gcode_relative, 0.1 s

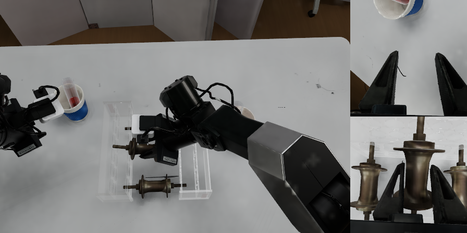R 320 35 107, 1 70 -71, 100 -1 0, 29. L 363 264 164, 49 -9 -87, -80 -43 -41, 44. Camera 80 -22 755, 44 -2 -90, -4 -100 0

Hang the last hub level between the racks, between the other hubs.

T1 G91 G1 X-0.4 Y-5.0 Z-4.0 A0.1 B-0.1 C0.0 S0.0
T2 G91 G1 X0.0 Y0.0 Z0.0 A0.0 B0.0 C0.0 S44.5
